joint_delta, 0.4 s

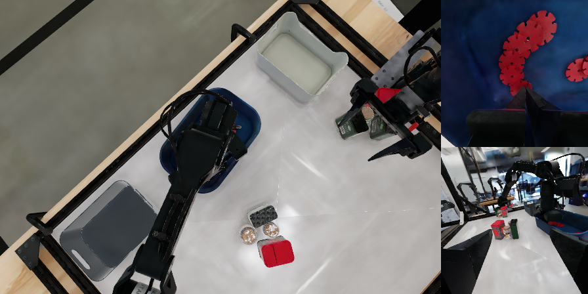R joints -1 6 1 -1 7 10, 27 -215 168, 15 99 -8, 97 -16 -17, 80. L joints 26 144 126 -75 2 -56, 199 29 20, -7 2 -100, -13 -99 -1, 0. Camera 140 48 755, 11 -10 -99, -70 -72 -1

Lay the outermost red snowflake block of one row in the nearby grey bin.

L503501522474508503536
